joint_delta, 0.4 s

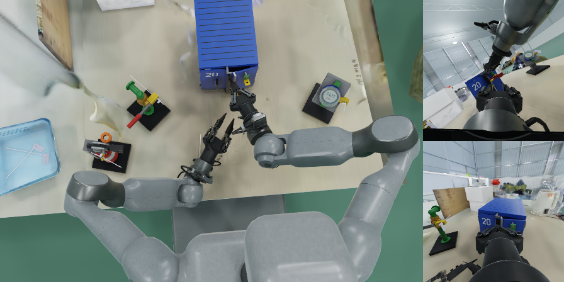R joints 18 52 -91 110 85 20 56, 583 -13 175, 89 31 -34, 33 -94 1, 0. L joints 5 -49 91 -103 -22 -8 -65, 462 1 130, 84 -54 2, -44 -71 -54, 38. Camera 109 85 1492, 20 -1 -98, -8 -100 0

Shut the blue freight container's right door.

R501507506485510497490500 L545473496533546473430507
